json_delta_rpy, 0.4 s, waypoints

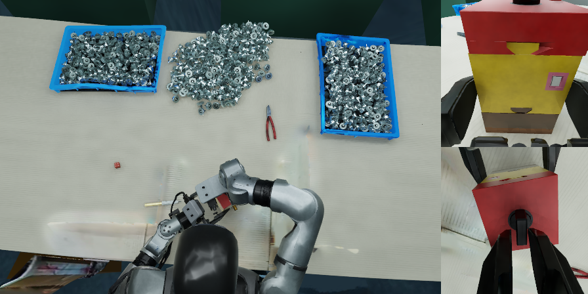R 255 -26 145, -1 2 -100, 90 43 -1, 13. L 238 0 63, 58 -81 -8, -81 -58 0, 72. Camera 42 -8 1158, 31 1 -95, 7 -100 1

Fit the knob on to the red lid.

{"right": {"position": {"x": 2.4, "y": -2.9, "z": -1.0}, "rotation": {"roll": -0.7, "pitch": -0.4, "yaw": -0.5}, "grip": 0.27}, "left": {"position": {"x": 0.2, "y": 0.1, "z": 0.1}, "grip": 1.00}}
